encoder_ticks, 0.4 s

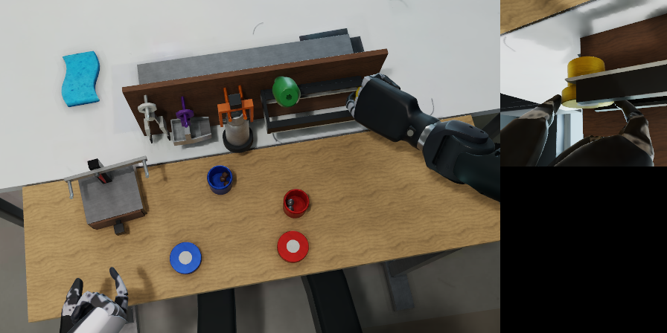R joints -75 -56 93 2 -51 6 -1, 567 -211 127, 69 -21 -70, 32 95 3, 56, tips 6 86 175, 8 159 188, -6 95 121, -25 98 124, -43 98 120. L joints 17 77 -13 -44 119 5 9, 309 287 161, 92 21 -34, 21 -98 -3, 43, tips 4 110 164, 5 176 168, 14 112 108, 34 115 106, 51 120 104. Camera 182 60 1021, 31 -4 -95, -13 -99 0
1190,1408,3108,2074,1470,2121,2035,56,6,86,175,8,159,188,-6,95,121,-25,98,124,-43,98,120,2244,2926,1903,1546,3399,2111,2148,43,4,110,164,5,176,168,14,112,108,34,115,106,51,120,104

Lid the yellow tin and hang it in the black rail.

1190,1410,3107,2075,1465,2116,2031,67,6,86,175,8,159,188,-6,95,121,-25,98,124,-43,98,120,2244,2926,1903,1546,3399,2111,2148,48,4,110,164,5,176,168,14,112,108,34,115,106,51,120,104
